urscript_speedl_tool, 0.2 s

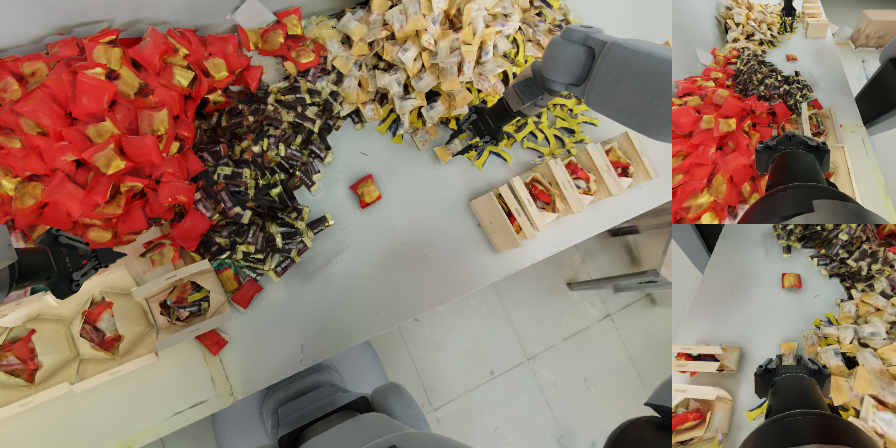R 414 777 343, -28 95 -17, -52 0 86, 28. L -207 670 76, 48 85 22, 41 0 -91, 0. Camera 801, 19 96 20, 98 -19 0

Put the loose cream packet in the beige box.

speedl(in_tool([0.196, -0.008, -0.140, 0.02, 0.32, 0.01]), a=5) # right
rq_move(194) # right
speedl(in_tool([0.000, 0.000, 0.000, 0.00, 0.00, 0.00]), a=5) # left
rq_move(255) # left
